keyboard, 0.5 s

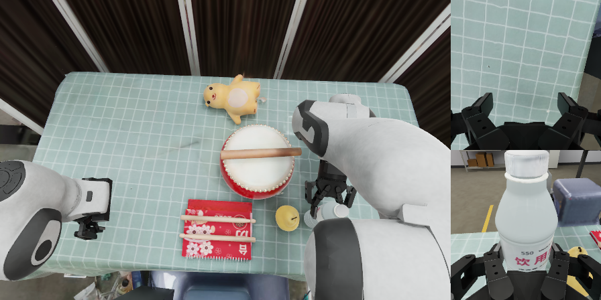R 291 707 82, -11 47 -88, -99 0 12, 55. L -327 677 87, 0 100 0, 8 0 -100, 85. Camera 827, 1 93 37, 100 -1 0

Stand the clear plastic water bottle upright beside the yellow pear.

R> f21 x40
